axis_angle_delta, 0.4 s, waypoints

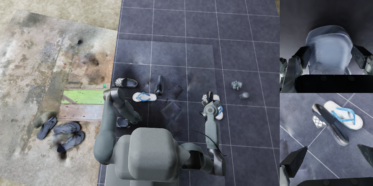R 379 -550 253, 31 -35 -88, -75 -67 0, 101. L 229 175 16, -4 27 -96, -99 -10 2, 72. Camera 70 49 1541, 30 1 -95, 5 -100 1

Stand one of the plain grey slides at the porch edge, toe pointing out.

right position: 0.0 0.0 0.0; gripper: 10.1
left position: -0.1 -0.1 -0.2; rotation: 0.56 0.08 -0.82 0.4; gripper: 8.7
